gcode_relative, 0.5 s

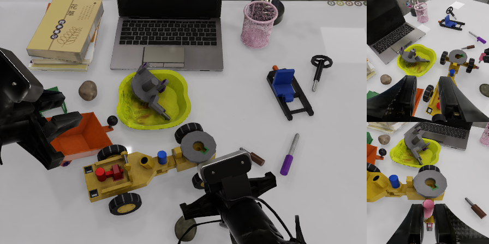R 302 -96 124, 81 27 -52, 33 -94 4, 11. L 328 135 286, 61 -55 -57, -74 -65 -16, 24. Camera 6 -37 726, 56 -1 -83, -1 -100 0

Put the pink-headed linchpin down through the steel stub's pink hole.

T1 G91 G1 X-0.2 Y0.1 Z-0.6 A-0.1 B0.2 C0.1 S0.0
T2 G91 G1 X0.0 Y0.0 Z0.0 A0.0 B0.0 C0.0 S23.6
